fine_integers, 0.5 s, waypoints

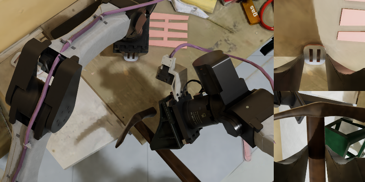R 139 -29 141, -6 81 -59, 53 -47 -70, 29. L 404 27 16, 29 -2 -96, -5 -100 0, 37. Camera -16 13 882, 34 0 -94, 0 -100 0
13904,-2920,14079,-21153,-6413,-2445,2870,40410,2735,1586,30928,-821,4653,3723

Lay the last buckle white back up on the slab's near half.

13858,-2935,14077,-21164,-6401,-2456,0,39689,3453,3844,30807,-1817,4631,2600
